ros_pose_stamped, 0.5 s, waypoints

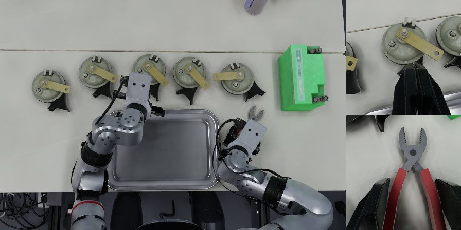R 264 -207 15, 61 -39 -69, -52 -85 2, 52. L 368 55 102, 73 -16 -67, -22 -98 0, 0. Camera 150 0 915, 18 -1 -98, -2 -100 1
right_pose: {position: {x: 0.2642, y: -0.2069, z: 0.0152}, orientation: {x: 0.885, y: -0.244, z: 0.379, w: 0.117}}
right_gripper: {position: 0.0517}
left_pose: {position: {x: 0.3683, y: 0.0547, z: 0.1015}, orientation: {x: 0.908, y: -0.099, z: 0.404, w: 0.043}}
left_gripper: {position: 0.0000}

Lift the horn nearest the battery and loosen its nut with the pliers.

right_pose: {position: {x: 0.2641, y: -0.2115, z: 0.0487}, orientation: {x: 0.894, y: -0.209, z: 0.383, w: 0.100}}
right_gripper: {position: 0.0779}
left_pose: {position: {x: 0.3468, y: 0.0026, z: 0.0952}, orientation: {x: 0.903, y: -0.132, z: 0.404, w: 0.057}}
left_gripper: {position: 0.0776}
